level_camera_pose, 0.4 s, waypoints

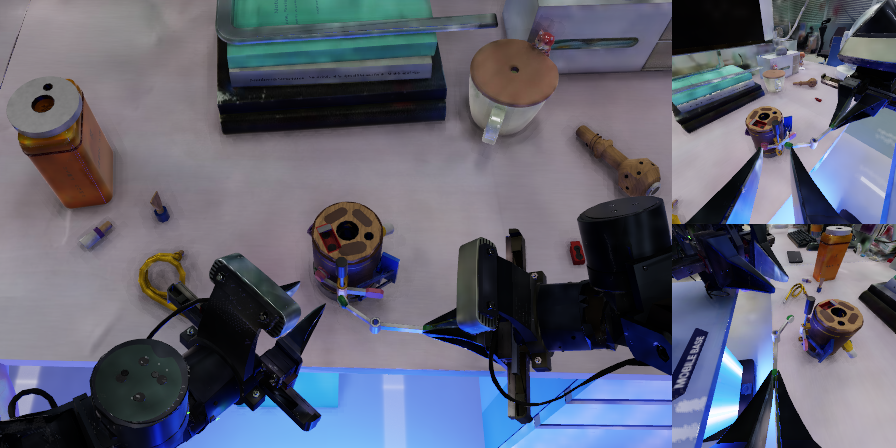R 92 586 206, -85 51 9, 11 0 99, 4. L -35 550 219, 64 29 71, 74 0 -67, 24. Camera 682, -1 88 48, 100 1 0
R523647302415551509511500599004 L491638305564529571574500433024

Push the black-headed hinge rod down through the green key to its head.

R518660306414550508511502599000 L495640310564526572575500433024
